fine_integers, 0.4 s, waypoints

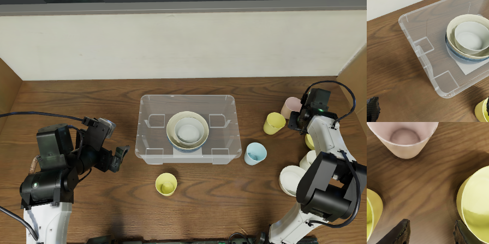R 428 -463 119, 38 -34 -86, -37 -91 19, 35. L 289 214 287, 67 -37 -64, -48 -88 0, 92. Camera 21 20 883, 49 -2 -87, -3 -100 1
42843,-46342,11868,27494,-4677,6433,3497,28913,21350,28739,25818,-6626,12063,9229

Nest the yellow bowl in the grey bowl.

40695,-49404,11947,27212,-4610,6693,3552,28932,21284,28708,25907,-6605,12018,9320
